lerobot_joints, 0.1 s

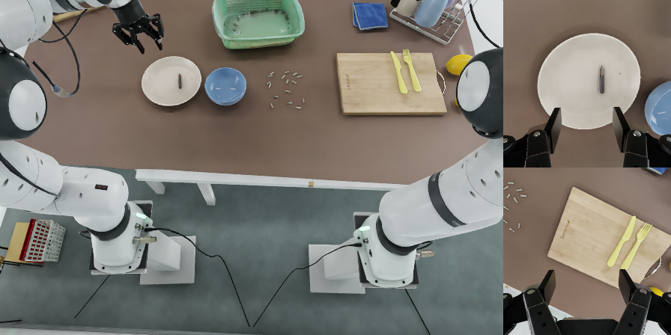R joints 8 1 -7 -96 3 92 -26, 538 -375 293, -11 6 -99, 46 -88 -10, 73. L joints -6 -9 -3 -129 -14 117 -6, 474 325 152, -8 -19 -98, 13 -97 18, 54. Camera -199 -11 923, 37 2 -93, 5 -100 0
{"right_j1.pos": 7.7, "right_j2.pos": 1.4, "right_j3.pos": -7.2, "right_j4.pos": -96.4, "right_j5.pos": 3.4, "right_j6.pos": 91.5, "right_j7.pos": -26.3, "right_grip.pos": 84, "left_j1.pos": -6.1, "left_j2.pos": -9.2, "left_j3.pos": -3.2, "left_j4.pos": -129.1, "left_j5.pos": -13.7, "left_j6.pos": 116.7, "left_j7.pos": -6.0, "left_grip.pos": 62}

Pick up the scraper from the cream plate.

{"right_j1.pos": 8.4, "right_j2.pos": 0.8, "right_j3.pos": -6.3, "right_j4.pos": -99.5, "right_j5.pos": 5.6, "right_j6.pos": 94.7, "right_j7.pos": -33.2, "right_grip.pos": 83, "left_j1.pos": -7.1, "left_j2.pos": -11.9, "left_j3.pos": -3.4, "left_j4.pos": -137.4, "left_j5.pos": -18.6, "left_j6.pos": 124.7, "left_j7.pos": -3.2, "left_grip.pos": 53}
